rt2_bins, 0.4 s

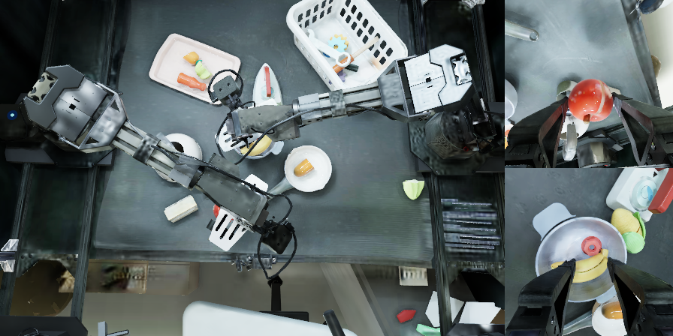R -9 24 68, 30 -9 -95, 50 -83 23, 37. L -209 81 110, 6 23 -97, -86 50 7, 54. Camera -287 26 870, 22 0 -97, 2 -100 0

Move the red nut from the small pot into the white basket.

0 135 128 114 108 161 160 109 128 128 129 129 128 128 68
